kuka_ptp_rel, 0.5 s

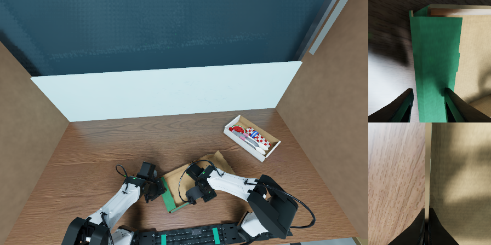R joints 43 90 46 -47 1 -69, 175 -96 29, 1 -1 -100, 93 36 0, 2. L joints -20 75 34 -35 20 -42, 200 119 47, 11 -39 -92, 31 -86 40, 34. Camera -45 9 872, 65 -4 -76, -8 -100 -2

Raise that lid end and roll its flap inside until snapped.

R: PTP_REL {A1 0.00, A2 0.00, A3 0.00, A4 0.00, A5 0.00, A6 0.11}
R: GRIP(0.0)
L: PTP_REL {A1 0.17, A2 0.30, A3 0.22, A4 -0.12, A5 0.41, A6 0.38}
L: GRIP(32.6)
